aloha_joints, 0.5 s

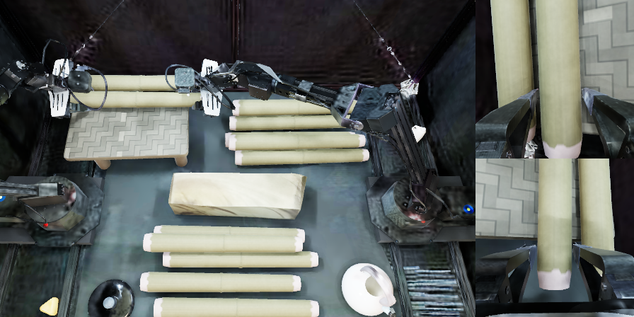R joints -29 37 -28 6 41 -38, 296 120 133, 23 57 -79, 96 2 29, 43. L joints 98 -19 46 -33 53 119, 290 415 140, 28 -41 -87, -95 0 -31, 49. Camera -303 17 959, 44 -2 -90, -1 -100 2
[1.709, -0.326, 0.795, -0.580, 0.921, 2.071, 0.75, -0.502, 0.654, -0.481, 0.106, 0.724, -0.655, 0.66]

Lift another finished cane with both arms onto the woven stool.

[1.718, -0.318, 0.787, -0.583, 0.910, 2.058, 0.45, -0.506, 0.650, -0.479, 0.108, 0.722, -0.655, 0.44]
